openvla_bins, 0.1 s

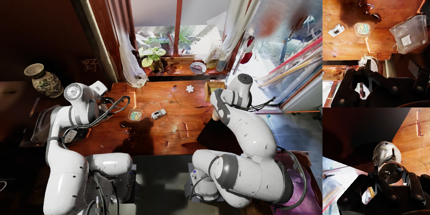R 401 -7 1087, 4 37 93, -97 -20 12, 55. L -334 -32 977, 1 8 100, -100 0 1, 89. Camera 1203, -1 -52 -85

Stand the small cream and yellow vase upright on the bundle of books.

135 133 125 128 129 130 41 128 128 128 128 128 128 255
